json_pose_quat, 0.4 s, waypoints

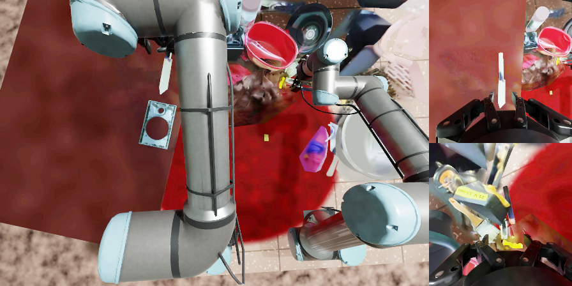R 710 -161 70, 15 -8 -99, -93 33 -17, 87. L 678 383 391, -1 1 -100, -22 -98 -1, 50. Camera 373 246 896, 6 -2 -100, -5 -100 1
{"right": {"position": [0.710, -0.161, 0.070], "rotation": [0.040, -0.576, 0.813, -0.076], "gripper": 0.087}, "left": {"position": [0.678, 0.383, 0.391], "rotation": [0.004, -0.994, 0.108, 0.007], "gripper": 0.050}}

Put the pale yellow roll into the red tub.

{"right": {"position": [0.715, -0.163, 0.023], "rotation": [0.048, -0.589, 0.803, -0.075], "gripper": 0.050}}
